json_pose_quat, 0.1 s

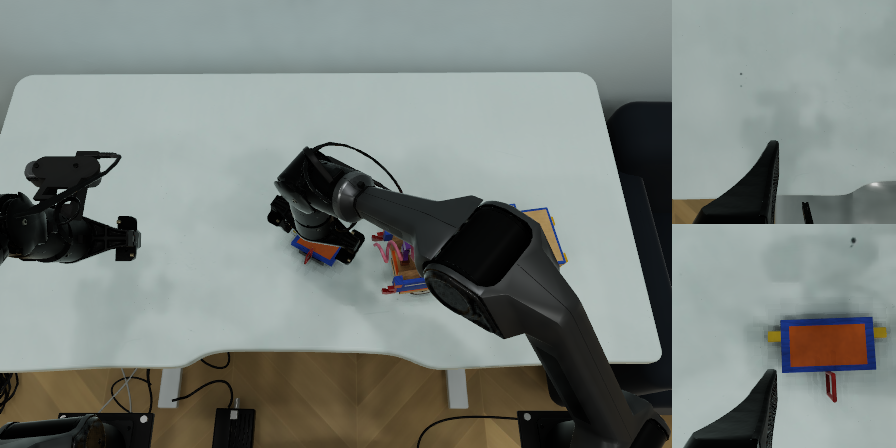R 315 30 68, 3 -2 -100, -51 -86 0, 99. L 260 321 204, 35 0 -94, 0 -100 0, 94. Camera -3 6 854, 40 -1 -92, 0 -100 1
{"right": {"position": [0.315, 0.030, 0.068], "rotation": [0.007, 0.965, -0.263, 0.016], "gripper": 0.099}, "left": {"position": [0.260, 0.321, 0.204], "rotation": [0.001, 0.984, 0.001, 0.179], "gripper": 0.094}}

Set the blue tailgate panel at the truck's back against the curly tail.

{"right": {"position": [0.314, 0.034, 0.062], "rotation": [0.009, 0.966, -0.256, 0.022], "gripper": 0.100}}
